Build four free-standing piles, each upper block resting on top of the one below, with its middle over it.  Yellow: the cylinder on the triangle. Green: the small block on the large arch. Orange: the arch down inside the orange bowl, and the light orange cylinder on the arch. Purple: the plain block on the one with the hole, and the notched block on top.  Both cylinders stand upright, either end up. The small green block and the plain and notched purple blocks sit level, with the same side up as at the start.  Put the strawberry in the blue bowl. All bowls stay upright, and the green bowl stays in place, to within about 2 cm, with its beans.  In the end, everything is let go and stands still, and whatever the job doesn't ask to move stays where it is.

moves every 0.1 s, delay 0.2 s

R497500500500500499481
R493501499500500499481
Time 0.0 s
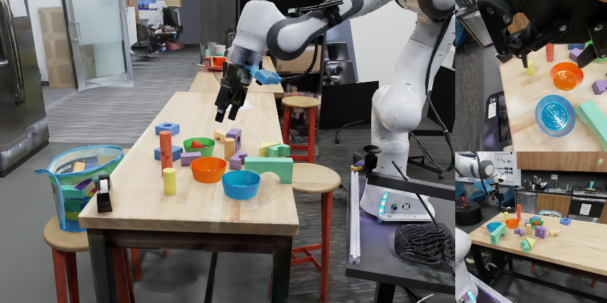C521 R498590534471595491461480410089e632500543

R477510497502501495484
R460519495503502492494
R441534493504503488500
R428548492503504485500
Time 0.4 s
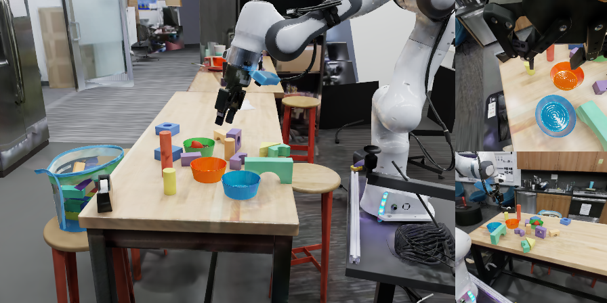C521 R496592534473596492460482410069e626500544

R421558492503505483500
R417563493503505482500
R420562493503505483500
R424559493502505484500
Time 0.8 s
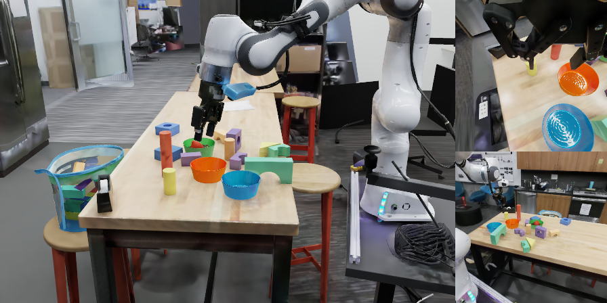C521 R478606531486599497456491410069e601505547

R441543494502504488500
R457528495502504492500
R474512499502503495500
R486500501502503497500
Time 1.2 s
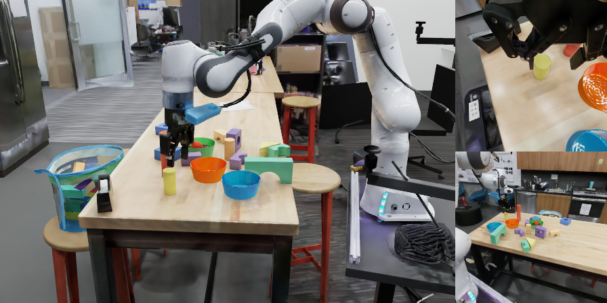C521 R461623529498600498454497412069e577516550

R494494502502502498500
R497493503503502498500
R499495503503502498500
R500497503503501498500
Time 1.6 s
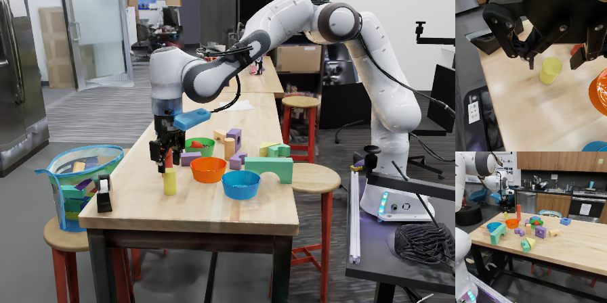C521 R458623528499600498453498412069e571521550

R499498503
R499500502
hold
hold
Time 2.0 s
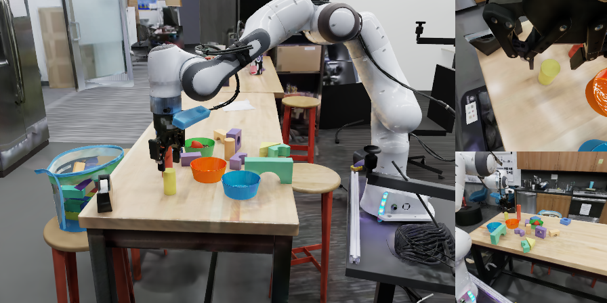C521 R458622529501600500452500412069e571521550

hold
hold
hold
hold
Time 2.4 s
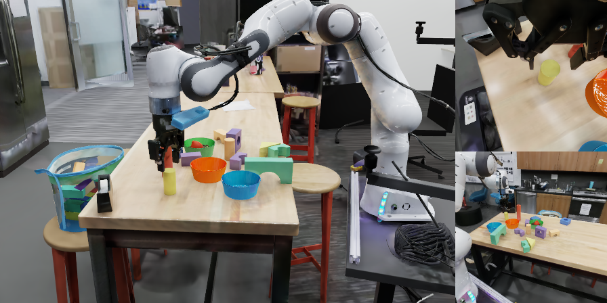C521 R458623529501600500452501412069e570522550

R501506500
R502513499
R502520499
R502526499
R500524499
R499521499
R499514500499501503460
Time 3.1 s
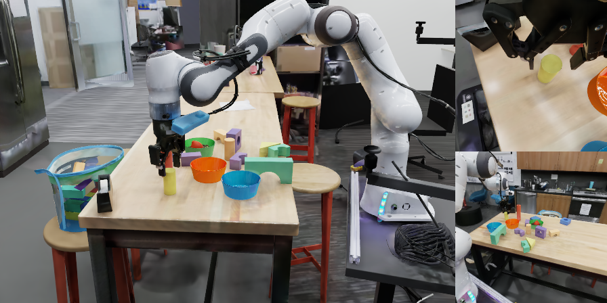C521 R458628529503600501452502412069e568523550

R499509500499501503460
R500505500499500503460
R500503500499500503460
R500502499499500503460
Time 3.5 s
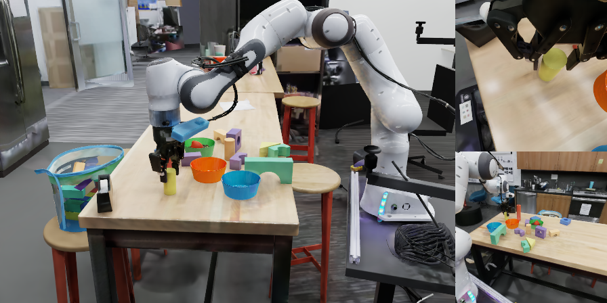C521 R458632529503600501452502413046e567524550

R501502499499500503465
R501502499499500502468
R502502500499500502468
R503501501500500501468
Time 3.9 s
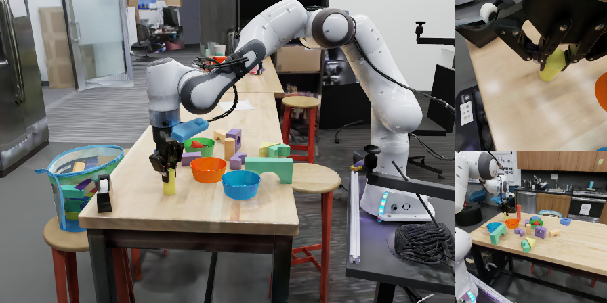C521 R457632529501600500452501412032e567524550

R503500501
R503500500
R503500500
R502500501
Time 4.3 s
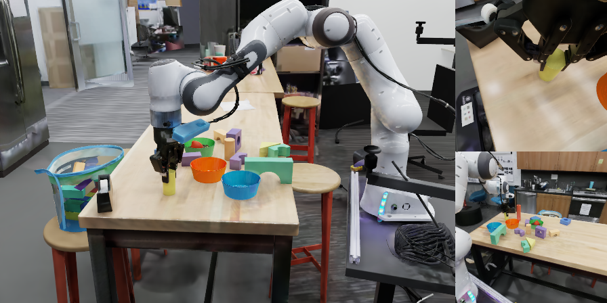C521 R458632529500600500452500412032e568524550

R502500501
R502500501
R502500501
R502495501
R502490500
R504471503
R506452504
R517441516499502499490
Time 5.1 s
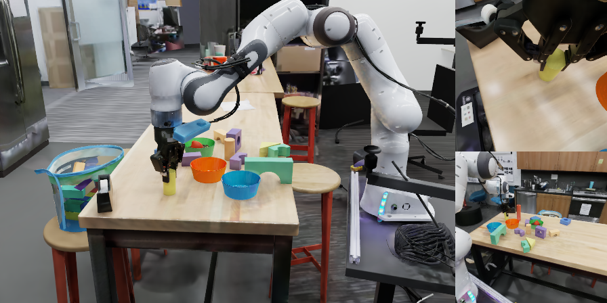C521 R458631529500600500452500412033e570522550

R528436525499503500490
R544452540498503500490
R558469550498503499490
R568485556498503499490
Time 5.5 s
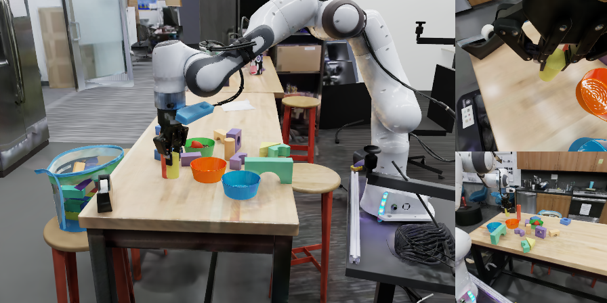C521 R463616536499600501448501415033e578516551

R570493559498503500490
R569495558498503501490
R567494557499503502490
R565492556499503503490
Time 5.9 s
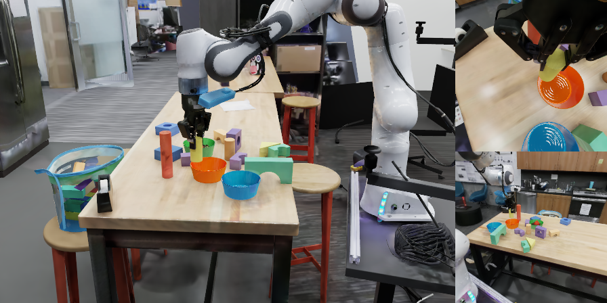C521 R482614556503600501443502418033e593507552

R563491555499503504490
R562491554498503504490
R561491555499503504490
R559491555499502504490
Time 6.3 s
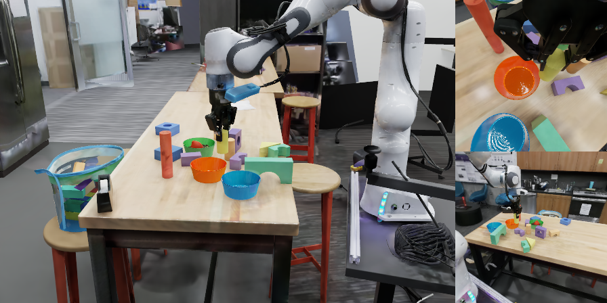C521 R502614575504600501437503422032e607502552

R557491555499502504490
R555491555499502505490
R554491556499502505490
R548495552500502504490
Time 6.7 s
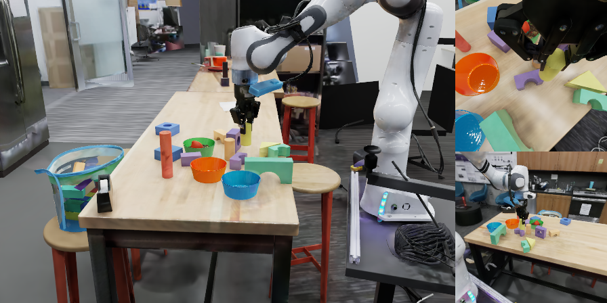C521 R522614593504600500433503426032e619500550

R543498548500501504490
R527503534501500504490
R514506524502498503490
R501503513502497502490
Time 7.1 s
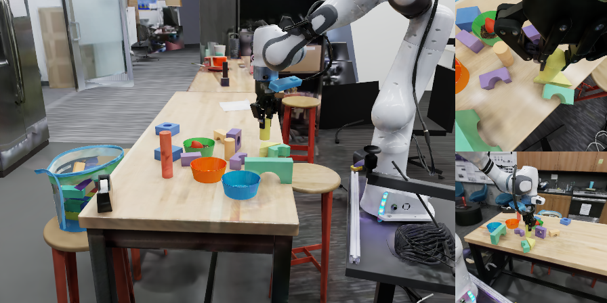C521 R539616608502600498429500430032e627499549

R494499508502496502490
R491495508502496502490
R490493508502496502490
R490493509502496502490
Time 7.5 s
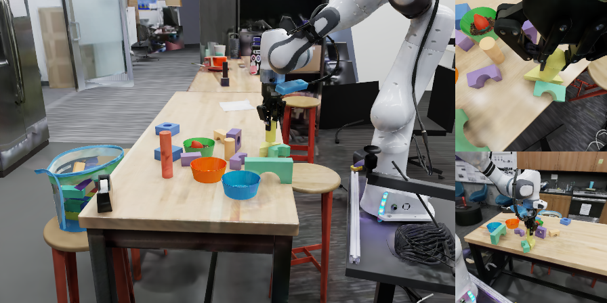C521 R541618609502600498428500430032e628499549

R490493509502496502490
R491493508502497501490
R493494506
R495496505
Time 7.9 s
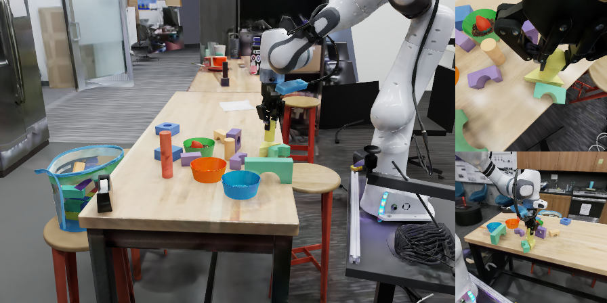C521 R540618610500600499430499429032e628499549

R498499502
hold
R500502500
R500502499
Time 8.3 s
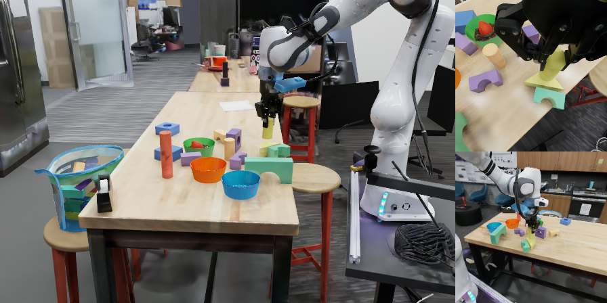C521 R539616611500600500431500428032e627499549

hold
hold
hold
R501499498
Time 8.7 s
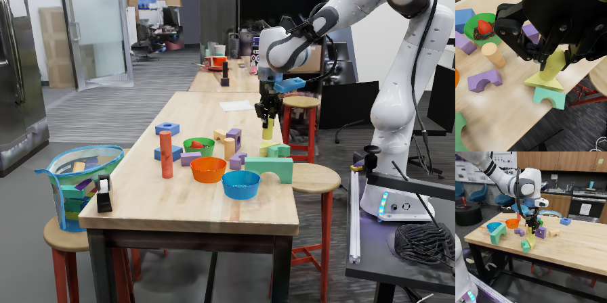C521 R539617611500600500431500428032e627499549

R501499498
R501499498
hold
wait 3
R500504499
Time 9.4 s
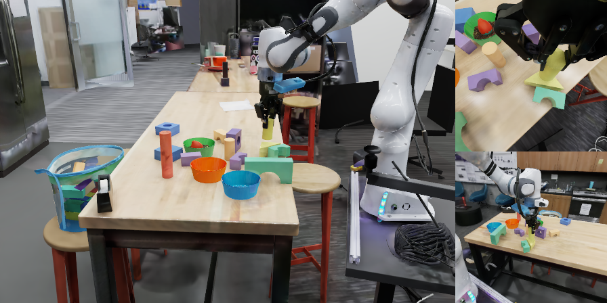C521 R539617611501600500431500428032e626499550

R500509499
R500512499
R499516499
R499516499
R498515500
R497512500
R497510501
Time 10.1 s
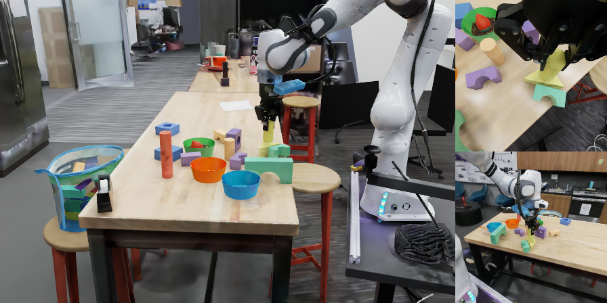C521 R539620611502600499431501428032e625499550

R497508501501501503490
R497508501501501503490
R498507500501501503490
R498507500
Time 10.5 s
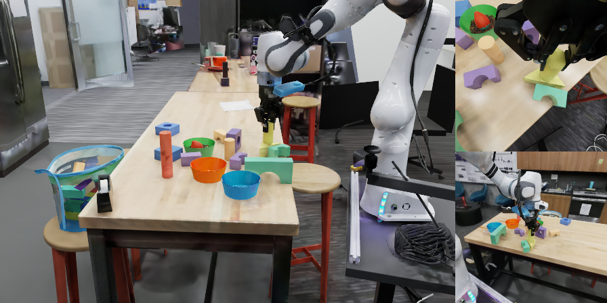C521 R539621611502600499431501428032e624499551

R498506500501501502524
R498506500501501502524
R498505500501501502524
R499504500500501501515
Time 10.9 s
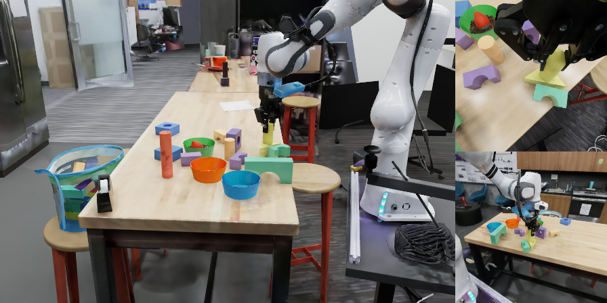C521 R539621611502600499431501428040e624499551

R499502500500501501506
hold
hold
hold
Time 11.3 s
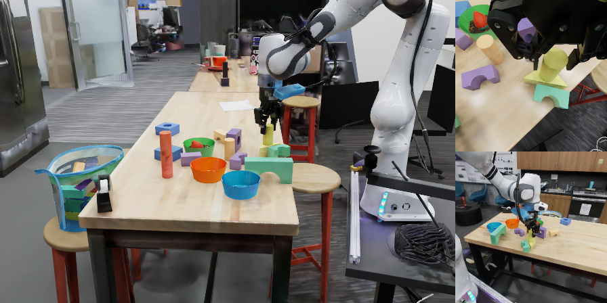C521 R539622611501600500430500428056e624499551

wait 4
R500494500
R500489500
R500469500
R501450499
R510440493503504503533
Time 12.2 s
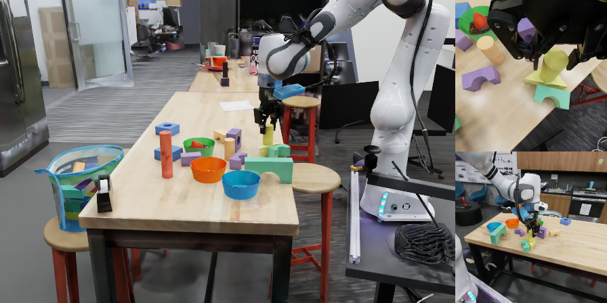C521 R538621611500600500430500429056e626499550

R518439488507509507533
R531469480513515510530
R543500473518520512520
R542536477517517510511
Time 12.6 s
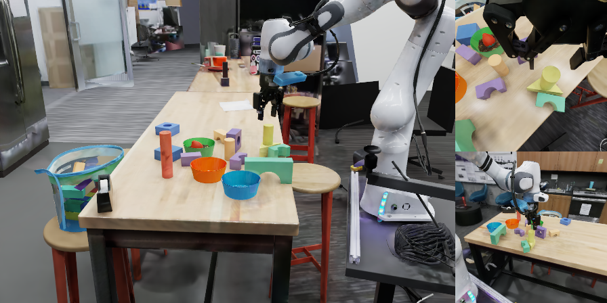C521 R538606610493600504425498434078e634500544

R536560482514512507500
R526567491509506503500
R516566498506503500500
R508549502504501499500
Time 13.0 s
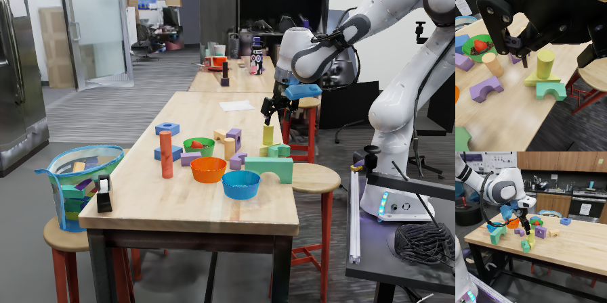C521 R547619604485597518416497446089e643502535

R502535504
R500519504
R499509504
R499503504
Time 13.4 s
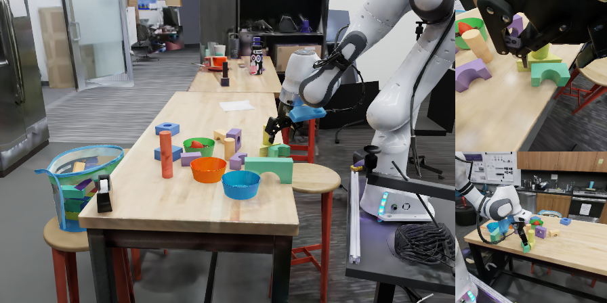C521 R549632603485597520415498447089e636501537

R499500504
R500499504
R500499504
R500499503
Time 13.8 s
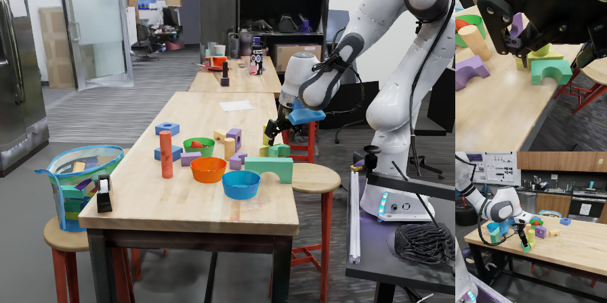C521 R549632603485597520415498447089e634500539

R499499502
hold
hold
hold
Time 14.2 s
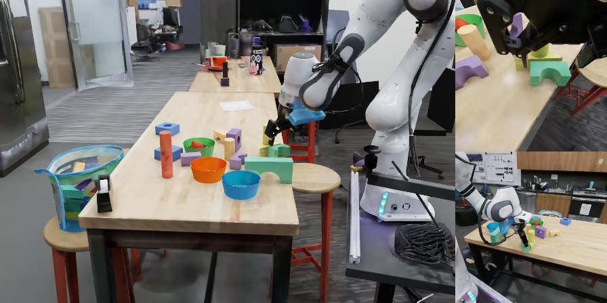C521 R549632604486597522415500447089e634500538

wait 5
R500506500
R500511500
R500517500
R499522500
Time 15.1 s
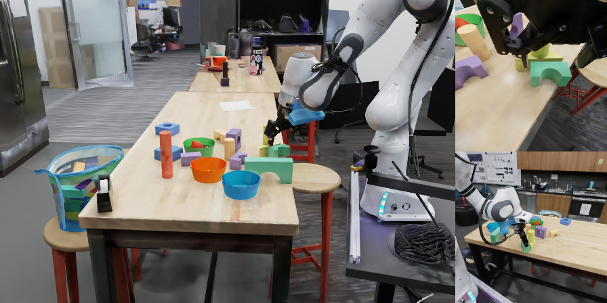C521 R549633604487597522415500447089e632500539

R499522500
R499521499
R499516499
R499512499
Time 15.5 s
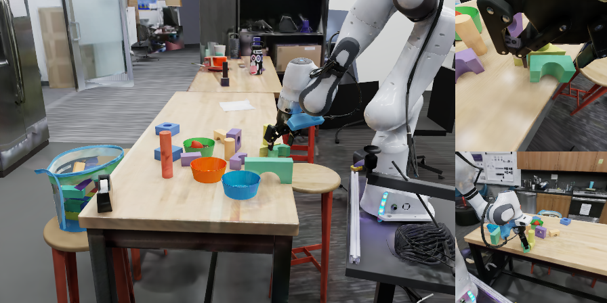C521 R549638604487597522415501447089e627499542

R499507499500500501460
R499504500500500501460
R499502500500500501460
R499500500500500501460
